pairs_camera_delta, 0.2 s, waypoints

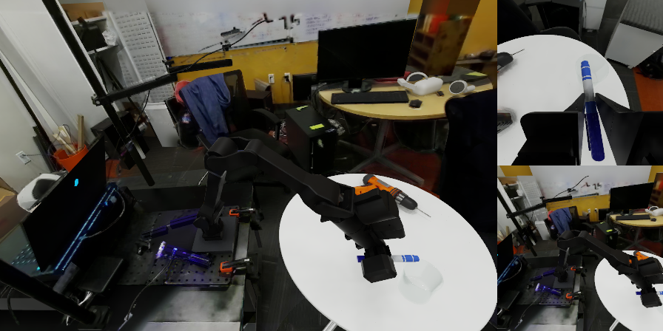R 342 222 561, 73 62 28, -21 59 -78, 12. Camera 706, -16 -77 -62

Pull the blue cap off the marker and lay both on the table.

position x=-10 y=+6 z=-8 rotation rx=+1.5 ry=+2.8 rz=+2.4 grip=-12
